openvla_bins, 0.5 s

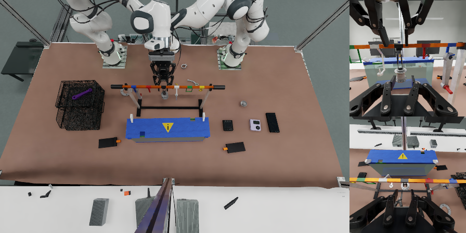R -64 -215 816, -1 77 64, -100 0 -1, 44. L -76 -176 919, -2 98 -18, -100 -1 4, 52. Camera 1050, 0 -31 -95

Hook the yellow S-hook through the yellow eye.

128 128 128 128 128 128 129 129 117 130 128 128 129 151
